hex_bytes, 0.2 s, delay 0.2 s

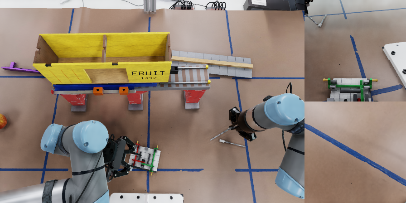R 322 752 173, -3 100 9, 48 9 -87, 8. L -52 746 45, 69 71 -15, -22 0 -98, 41. Camera 806, 1 94 35, 100 -1 0

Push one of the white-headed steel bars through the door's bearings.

5779467F07B0812A8BFFB7FD7FA823800800800884
